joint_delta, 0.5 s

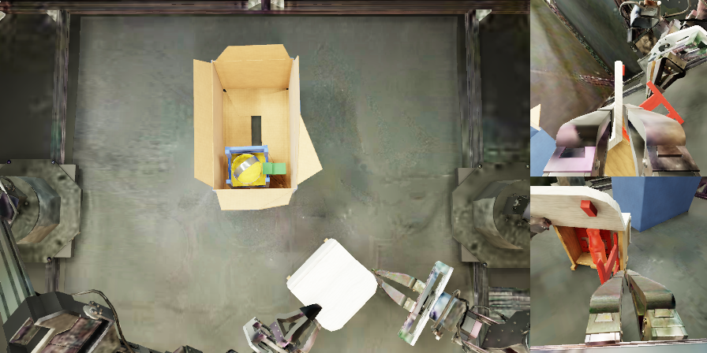R joints 69 17 57 -77 77 165, -114 -206 70, 47 84 -28, 87 -49 -1, 0. L joints -39 52 -10 -74 -86 87, -170 -93 121, 60 -78 15, -54 -53 -65, 7. Camera -11 -10 848, 10 1 -99, 1 -100 -1

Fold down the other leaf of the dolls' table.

R441542410457494444500 L500500500500500500496
